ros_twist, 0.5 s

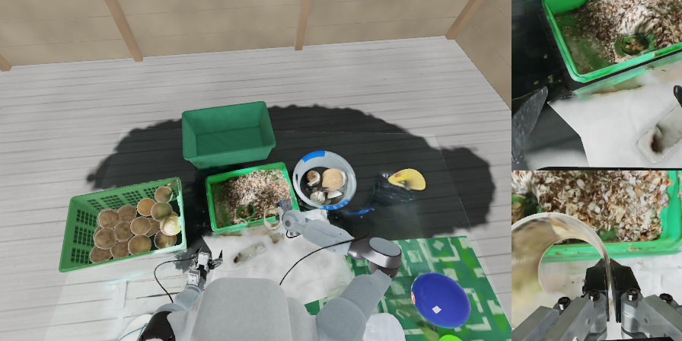R 511 -136 186, 41 10 -91, 26 -97 1, 5. L 309 207 235, 82 -13 -56, -15 -99 2, 101. Camera 68 -21 1469, 48 2 -88, 3 -100 0

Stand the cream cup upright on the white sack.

right_twist: {linear: {x: -0.107, y: -0.212, z: -0.009}, angular: {x: 0.00, y: 0.00, z: 0.00}}
right_gripper: {position: 0.000}
left_twist: {linear: {x: 0.000, y: 0.000, z: 0.000}, angular: {x: 0.00, y: 0.00, z: 0.00}}
left_gripper: {position: 0.101}
